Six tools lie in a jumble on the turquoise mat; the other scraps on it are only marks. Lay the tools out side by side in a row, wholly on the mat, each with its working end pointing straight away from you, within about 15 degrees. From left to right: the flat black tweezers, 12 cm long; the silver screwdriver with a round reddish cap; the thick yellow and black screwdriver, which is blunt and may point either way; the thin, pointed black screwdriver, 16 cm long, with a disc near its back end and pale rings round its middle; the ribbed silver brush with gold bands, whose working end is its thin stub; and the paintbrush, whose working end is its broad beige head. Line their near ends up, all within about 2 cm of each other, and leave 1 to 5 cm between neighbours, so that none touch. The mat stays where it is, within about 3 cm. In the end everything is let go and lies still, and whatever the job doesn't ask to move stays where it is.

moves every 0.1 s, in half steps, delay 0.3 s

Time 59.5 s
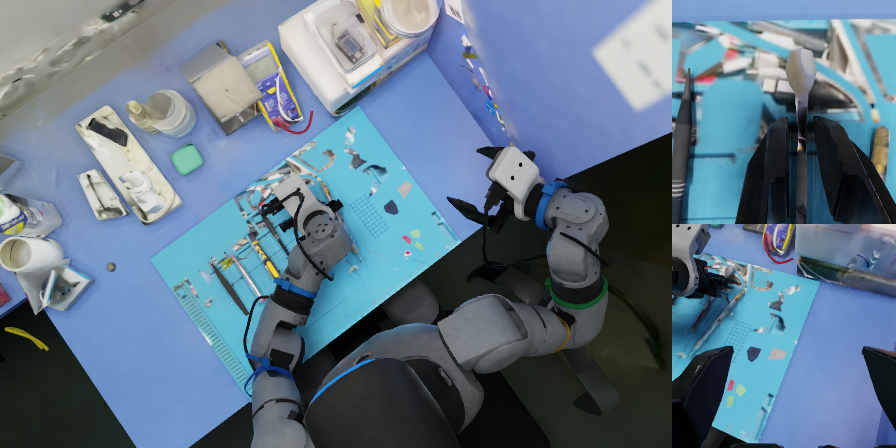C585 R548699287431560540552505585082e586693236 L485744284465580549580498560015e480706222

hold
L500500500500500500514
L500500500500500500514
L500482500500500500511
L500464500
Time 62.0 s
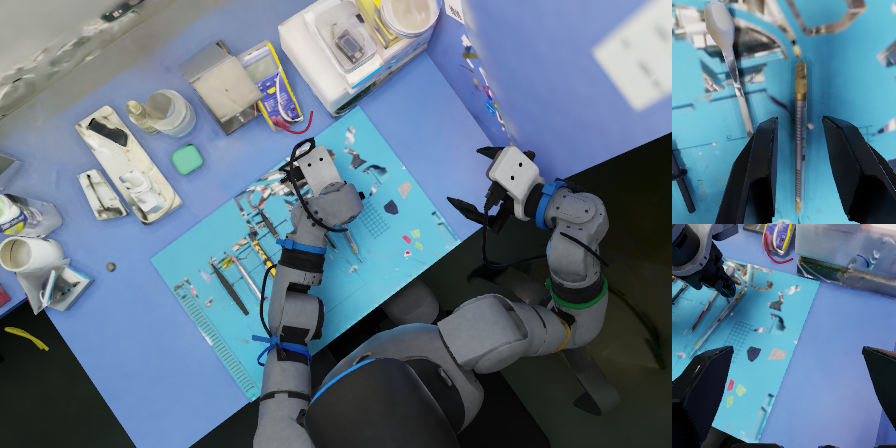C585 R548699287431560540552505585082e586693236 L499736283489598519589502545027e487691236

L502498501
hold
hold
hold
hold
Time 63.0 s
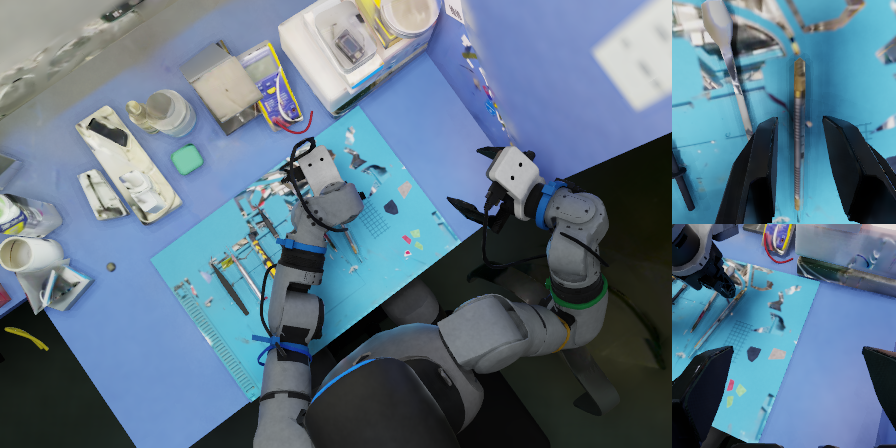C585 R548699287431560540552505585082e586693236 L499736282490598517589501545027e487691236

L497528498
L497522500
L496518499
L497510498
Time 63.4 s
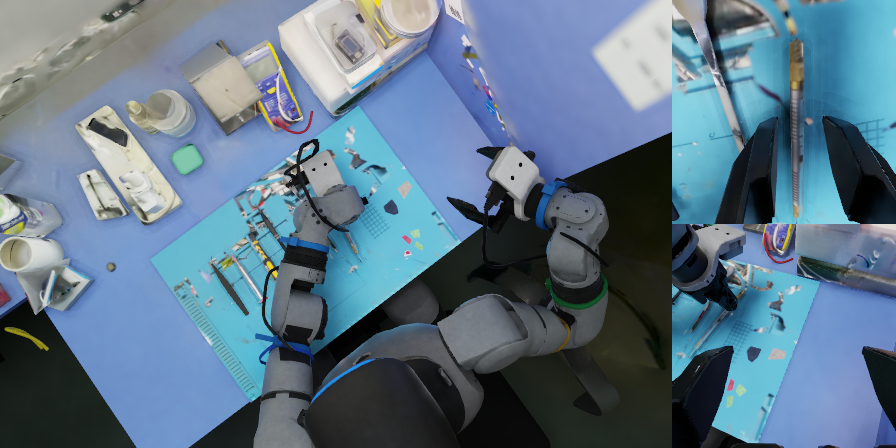C585 R548699287431560540552505585082e586693236 L501742281493599513590501544027e488690236

hold
hold
L497502500499500502473
L498502499499500502473
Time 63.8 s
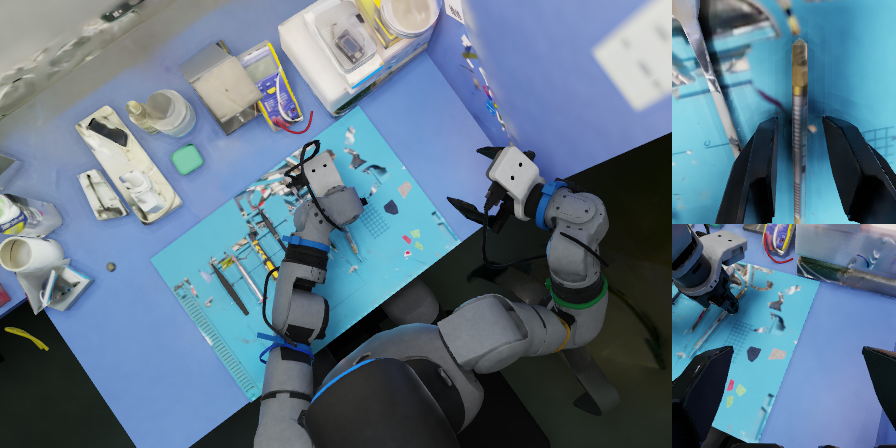C585 R548699287431560540552505585082e586693236 L501744281493599513590501544027e489690237

L498502499499500502485
L498502499500500500493
L498500499500500500493
L500500500500500500493
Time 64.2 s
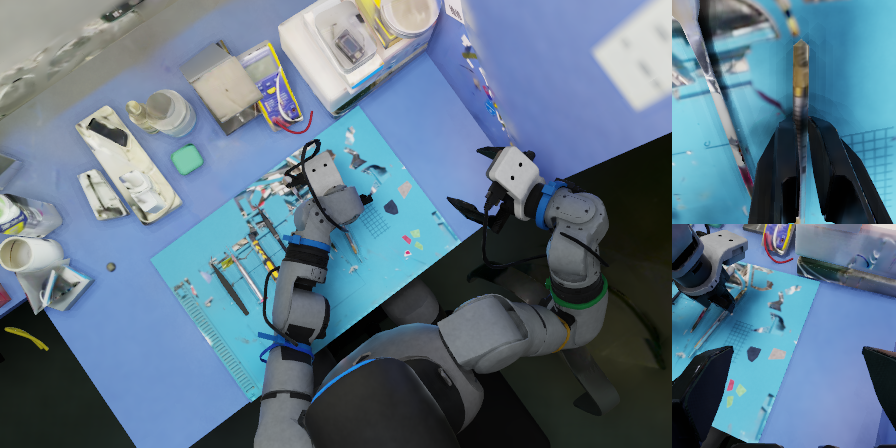C585 R548699287431560540552505585082e586693236 L501744281492599513590501544008e489689237

L500490500
L498480499
L502464501
L505452504
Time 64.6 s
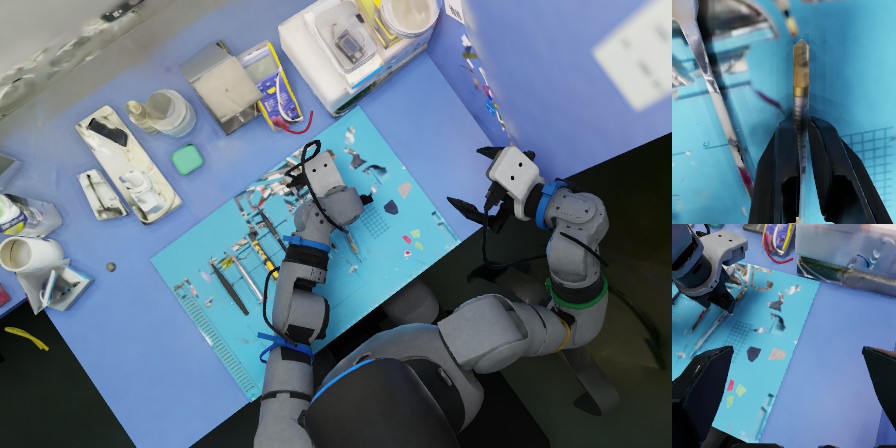C585 R548699287431560540552505585082e586693236 L501744281492599513590501544008e489690237

L503466502
L503482502
L502494501
L502496501
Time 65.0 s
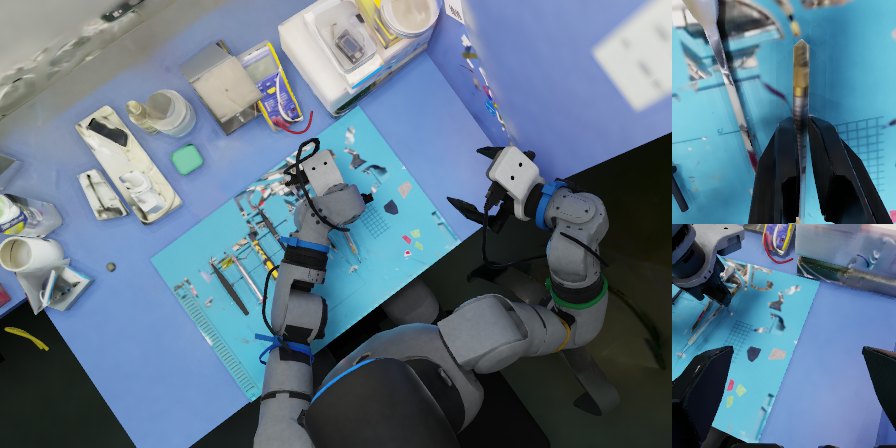C585 R548699287431560540552505585082e586693236 L501739281491599513590503543008e488690236

L502496501
hold
hold
hold
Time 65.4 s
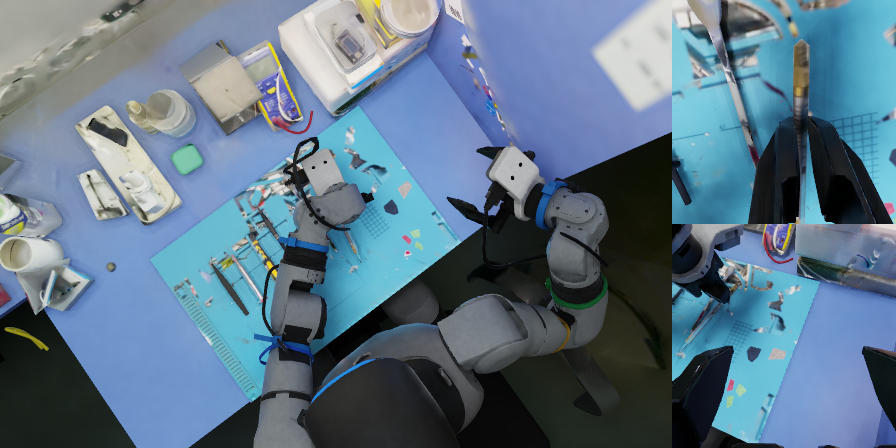C585 R548699287431560540552505585082e586693236 L501738281491599513590502544008e488690236

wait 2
L498500496500516500493
L496502495499530502493
L496502492499542502493
L496502492499548502493
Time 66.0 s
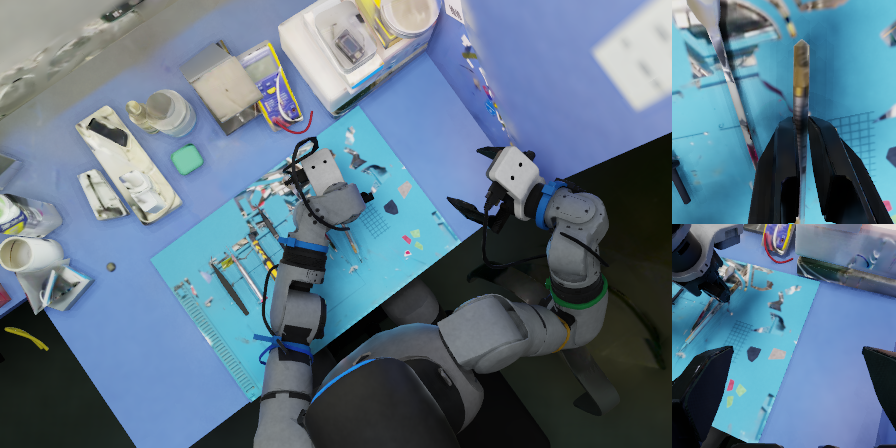C585 R548699287431560540552505585082e586693236 L501738281492599513590501543008e488690236

L493502490500550503493
L491502491499550504493
L493502490499550504493
L491502489499548504493
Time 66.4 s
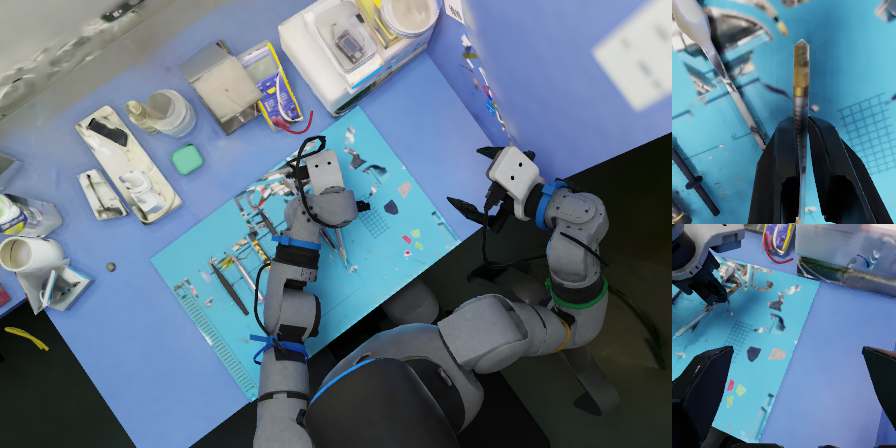C585 R548699287431560540552505585082e586693236 L500738280496599514598501521008e486689237

L492504487498548503493
L489500492500548503493
L487502491501546506493
L490502490501546506493
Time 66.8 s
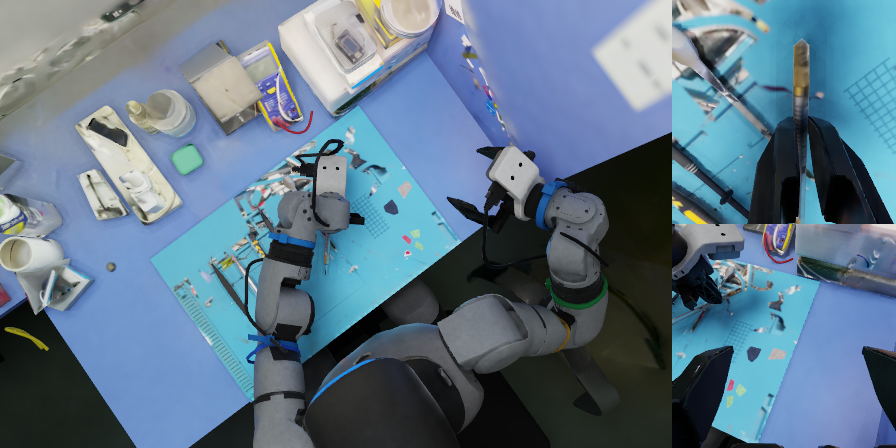C585 R548699287431560540552505585082e586693236 L499738278500599515600501492008e483686238

L491500491499546504493
L487500493501546506493
L490502493500546503493
L490502493502546501493
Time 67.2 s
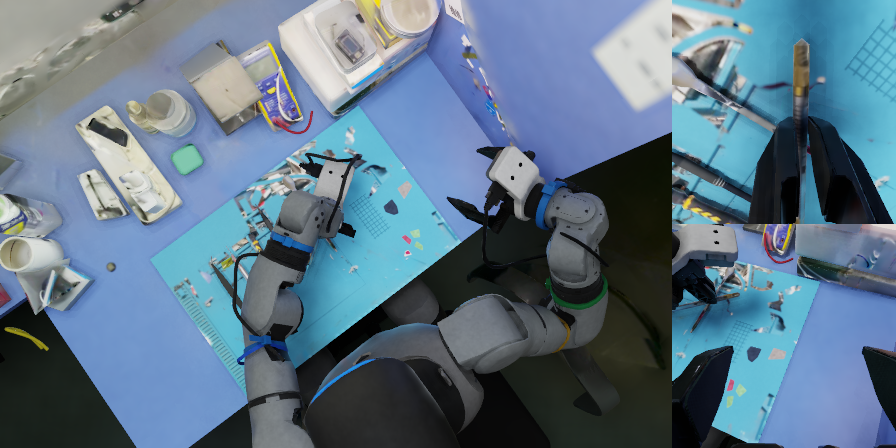C585 R548699287431560540552505585082e586693236 L498738277504599515593502464008e480684238

L492500494502548501493
L492500494503546502493e476464500
L494500495503548502493e480464500
L492500494501546498493
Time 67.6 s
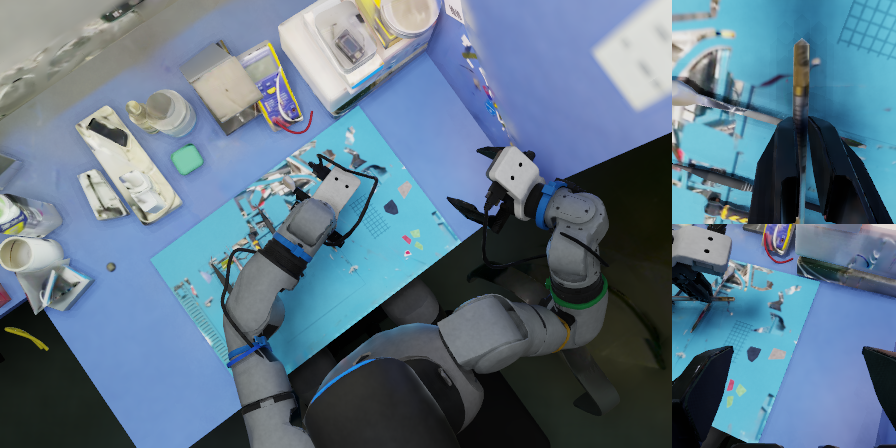C585 R548699287431560540552505585082e586693236 L497738275507599513579502439008e475680238

L492500494501546498493
L490496500503546500493
L490494500504546501493
L492494501504548501493
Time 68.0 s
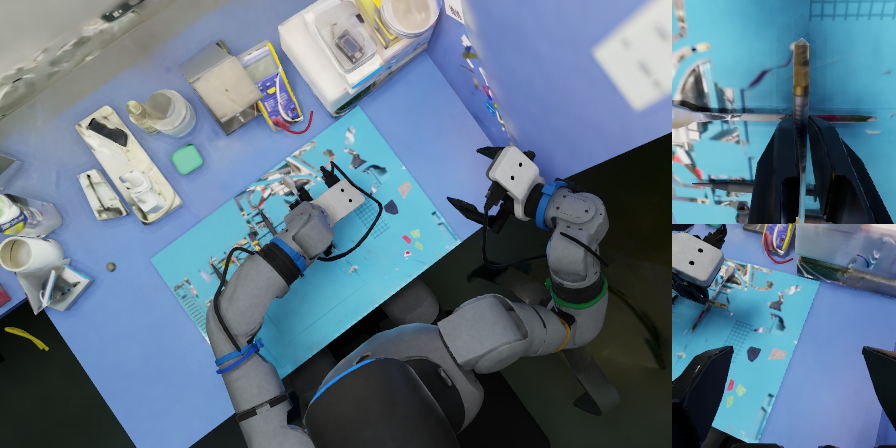C585 R548699287431560540552505585082e586693236 L496738273511599511558502419008e472674238

L489494502504548501493
L490494503506548499493
L489492502506546499493
L490490503506548499493
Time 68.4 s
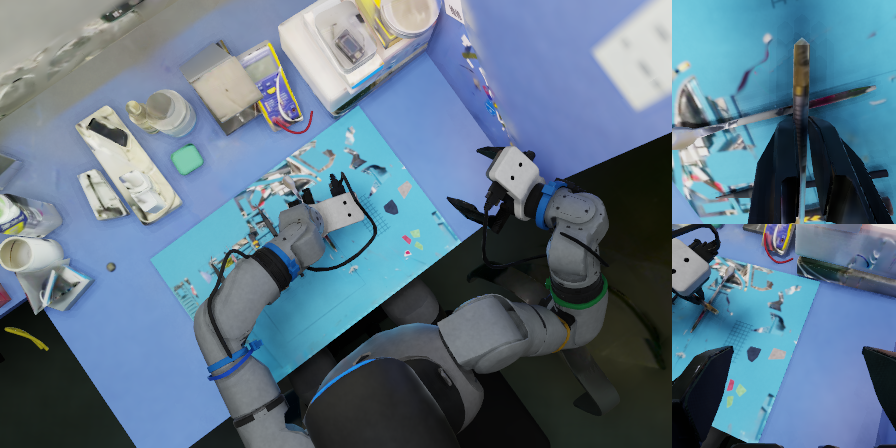C585 R548699287431560540552505585082e586693236 L495739270514599507533502405008e469671237

L490490503503548500493
L489490505503548500493
L486490505504546501493
L485488507506546502493
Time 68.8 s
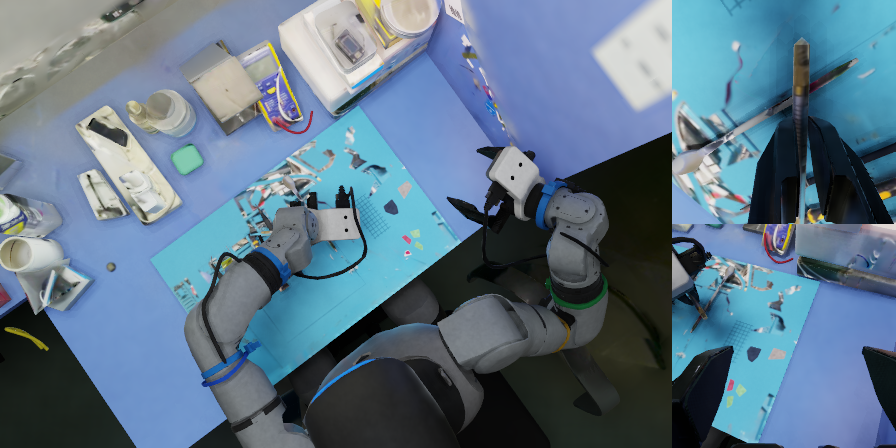C585 R548699287431560540552505585082e586693236 L494739268516599502504501400008e467669236

L486488505504546501493
L486488505504546501493
L486488505504546501493
L485488504503546502493
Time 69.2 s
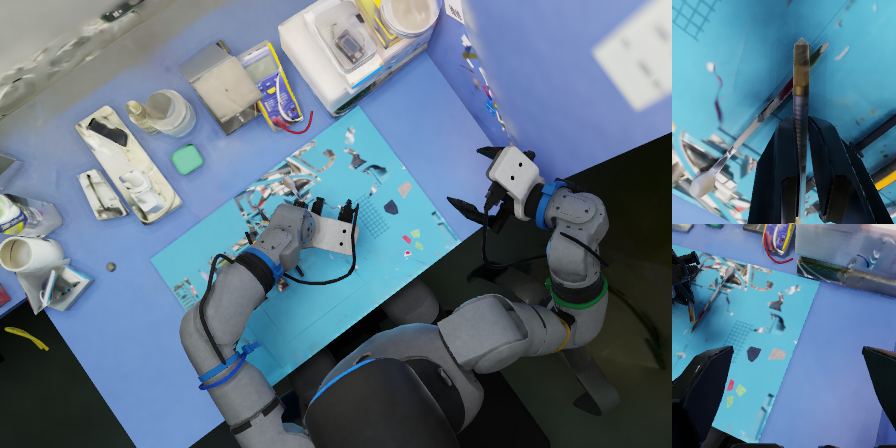C585 R548699287431560540552505585082e586693236 L493738266517599496474501403008e466668235

L485490504503546502493
L485490504505546504493
L488494503505548504493
L486498502503548502493
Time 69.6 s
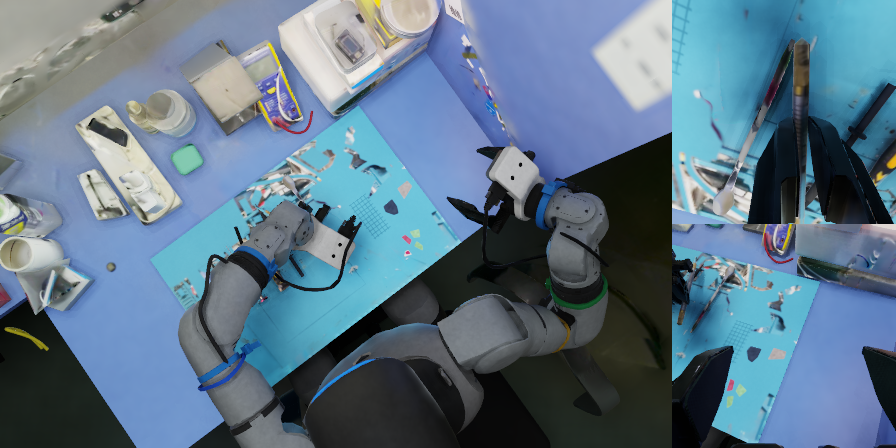C585 R548699287431560540552505585082e586693236 L492738264516598491448500415008e465668235

L488508506503538502493
L488516506503524502493
L490518507503516502493
L490516510504510501493
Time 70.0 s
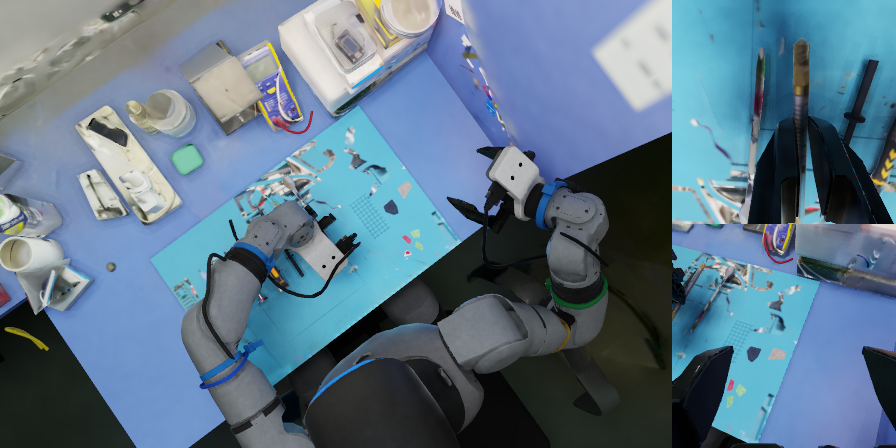C585 R548699287431560540552505585082e586693236 L491738262512598487426500433008e466668236

L491510513504506501493
L491510513
L493510513
L493512513
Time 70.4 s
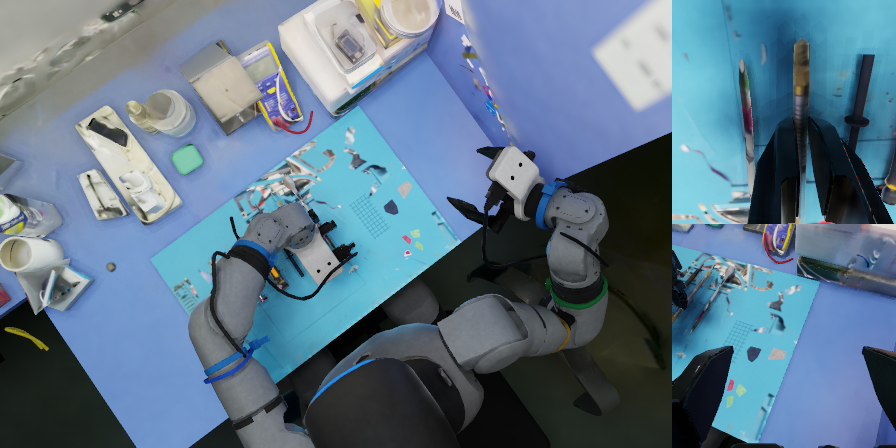C585 R548699287431560540552505585082e586693236 L491742261510598485418499442008e468671236

L492508514
L492504514
L493500513
L493498513
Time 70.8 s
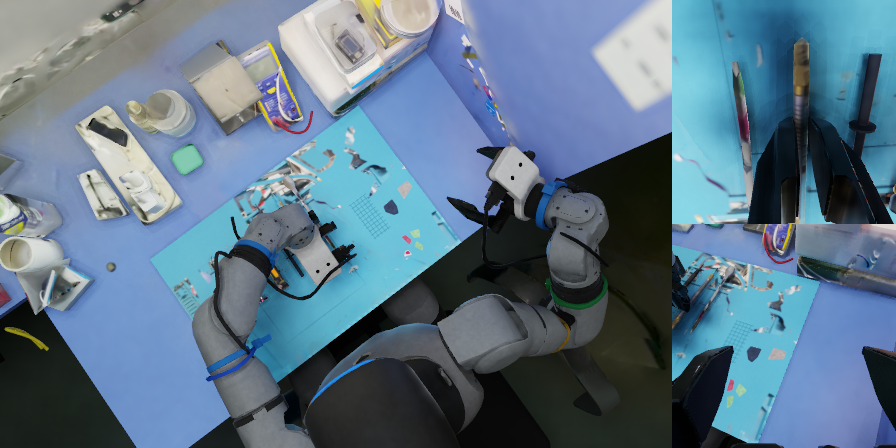C585 R548699287431560540552505585082e586693236 L490744261510598484418499443008e468673236

L493498513
L493498513
L495498511
L497498508
L498498506
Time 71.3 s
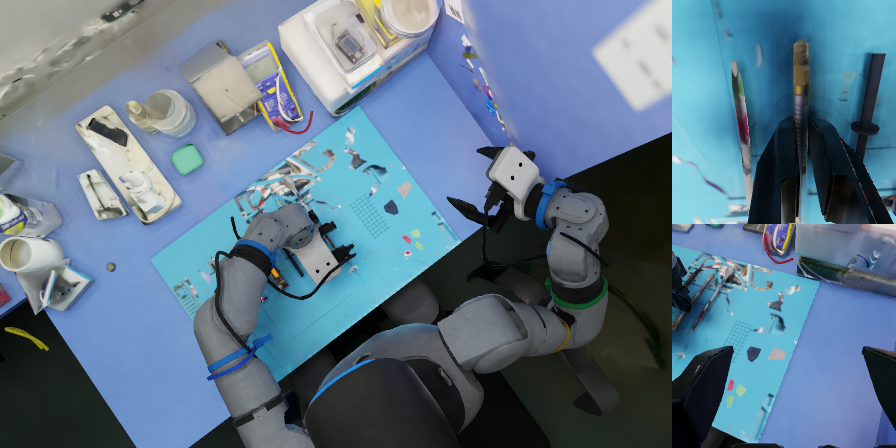C585 R548699287431560540552505585082e586693236 L490745262510598485418500443008e468674236

L499498504
hold
hold
hold
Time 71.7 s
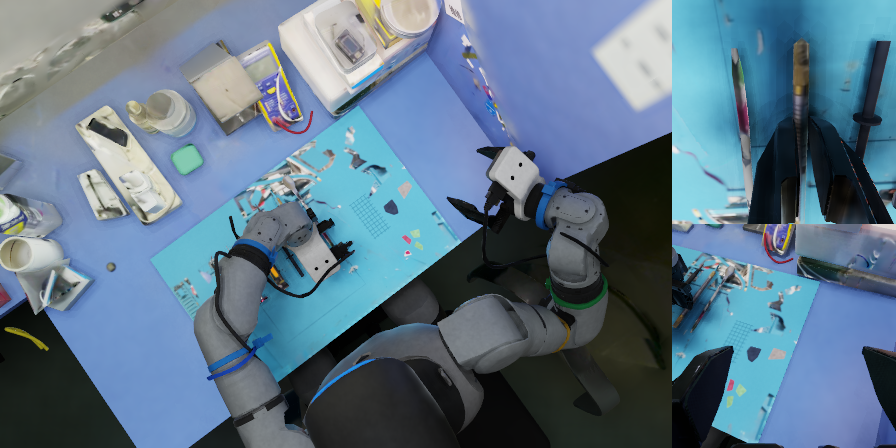C585 R548699287431560540552505585082e586693236 L490745263509599486418500442008e468674236

L501498498500502500514
L501498498500502500514
L500488500500500500511
L496476502
L499456502
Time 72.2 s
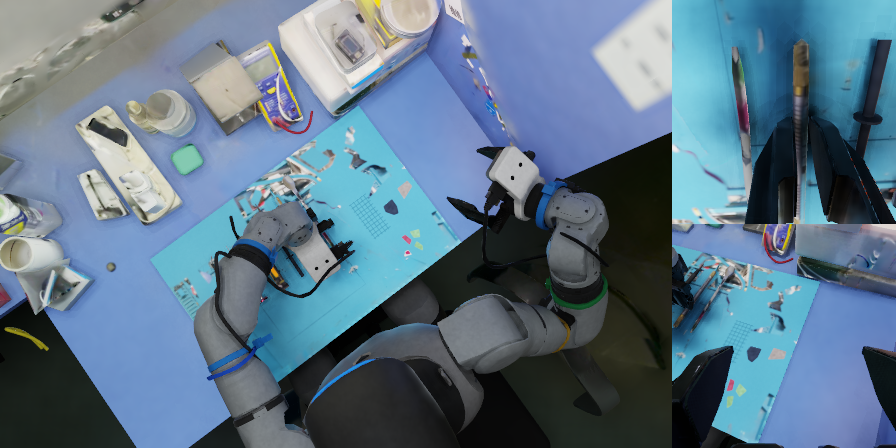C585 R548699287431560540552505585082e586693236 L490745263509599486418500442014e468673236

L501444498
L504434498
L505434496
L506436495498500499532
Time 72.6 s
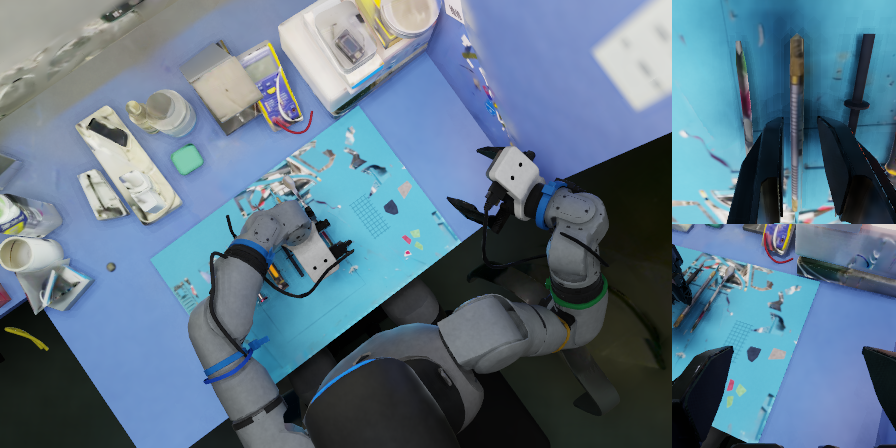C585 R548699287431560540552505585082e586693236 L489739263509599487418500442020e467670236

L505440496498498499532
L504462498500498497520
L504484498
L501496498
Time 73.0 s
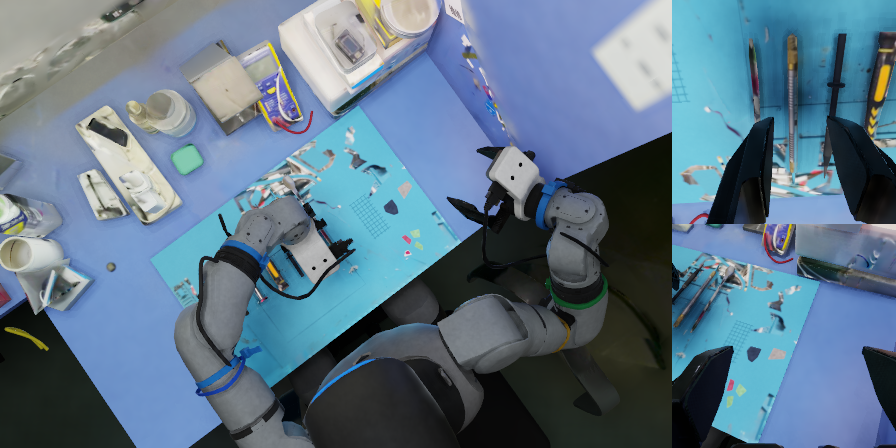C585 R548699287431560540552505585082e586693236 L489728263508599487418499443040e465662235

L503498500
hold
hold
hold
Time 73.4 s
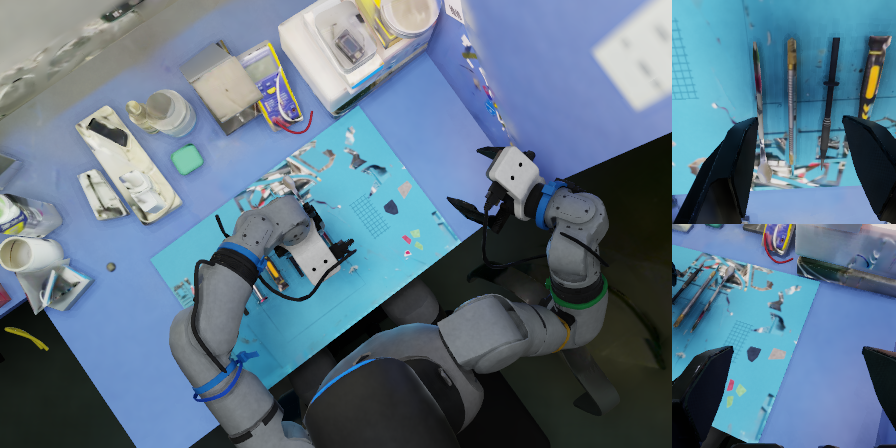C585 R548699287431560540552505585082e586693236 L489725263509599487418500442052e465660234

hold
hold
hold
hold
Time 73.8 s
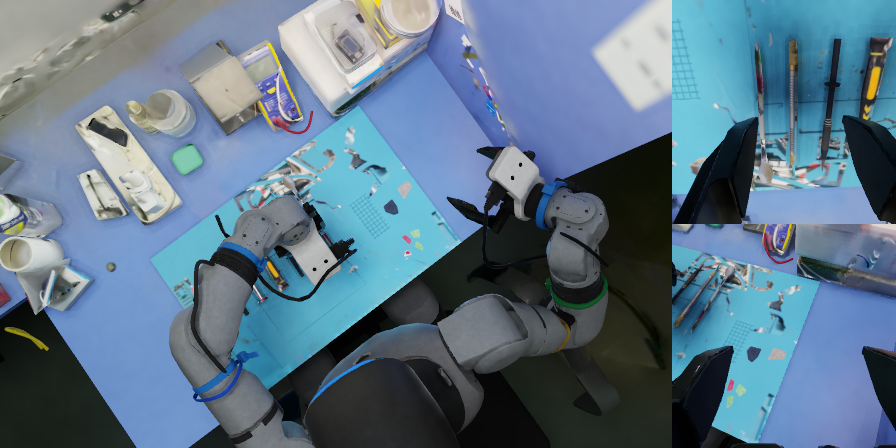C585 R548699287431560540552505585082e586693236 L490725263509599487419500442052e465660234

hold
hold
hold
hold
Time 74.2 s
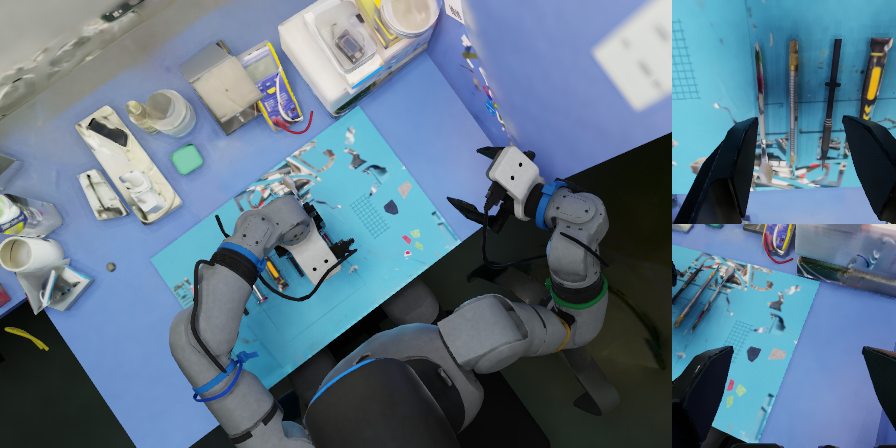C585 R548699287431560540552505585082e586693236 L490725263510599487419500442052e465660234

hold
hold
hold
hold
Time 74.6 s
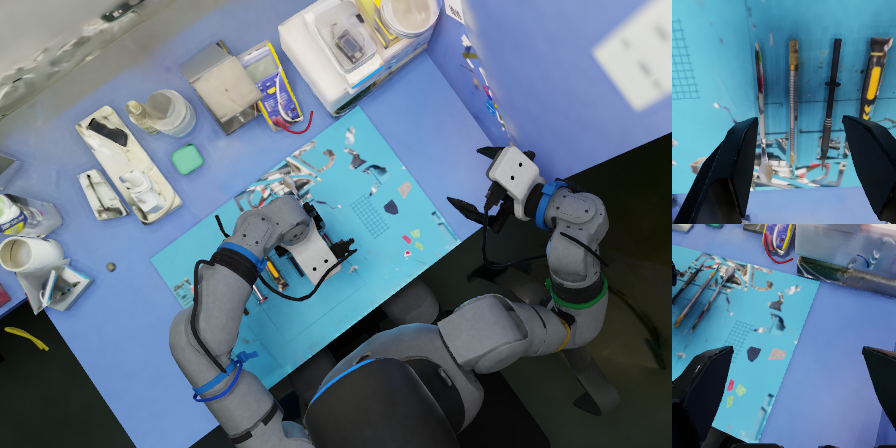C585 R548699287431560540552505585082e586693236 L490725263509599487419500442052e465660234

done
